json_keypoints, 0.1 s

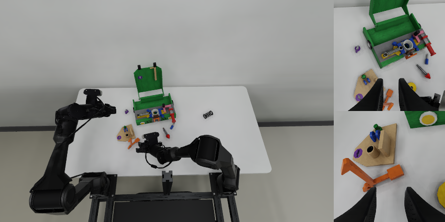R 202 112 70, 51 57 -64, 38 -82 -42, 30. L 280 233 313, 53 -36 -77, -25 -93 26, 14. Camera -126 -9 991, 50 -1 -87, -2 -100 1
{"right": {"points": [140.5, 43.9, 147.0, 192.5, 132.6, 80.4, 211.5, 91.9, 59.4]}, "left": {"points": [216.3, 275.5, 405.2, 275.8, 216.9, 317.4, 284.2, 248.5, 308.5]}}

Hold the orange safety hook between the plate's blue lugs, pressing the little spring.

{"right": {"points": [117.1, 48.3, 153.6, 168.1, 143.1, 95.3, 198.2, 107.2, 83.2]}, "left": {"points": [213.5, 277.3, 408.9, 273.9, 220.0, 320.9, 281.9, 251.4, 312.4]}}
